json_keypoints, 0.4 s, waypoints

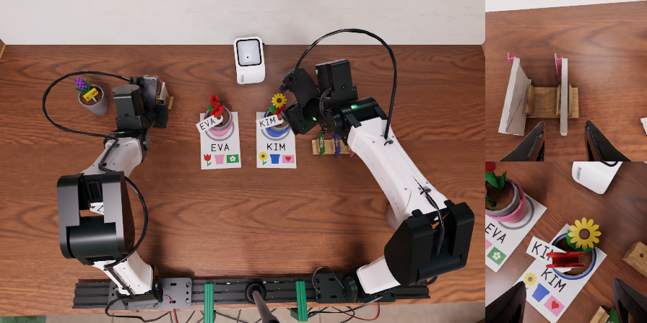R 420 -100 199, 47 36 -80, 62 -78 1, 61. L 495 256 102, 76 -11 -64, -14 -99 0, 29. Camera 32 51 926, 33 -3 -94, -2 -100 3
{"right": {"points": [363.4, -143.9, 295.9, 394.6, -68.6, 198.9, 445.3, -132.1, 199.9]}, "left": {"points": [403.7, 269.2, 179.4, 491.4, 232.3, 102.3, 498.1, 280.6, 102.2]}}

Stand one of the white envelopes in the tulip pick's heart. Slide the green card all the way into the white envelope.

{"right": {"points": [304.6, -174.9, 331.2, 371.2, -124.8, 242.0, 388.1, -165.8, 242.7]}, "left": {"points": [403.6, 269.2, 179.4, 491.4, 232.4, 102.4, 498.1, 280.3, 102.3]}}
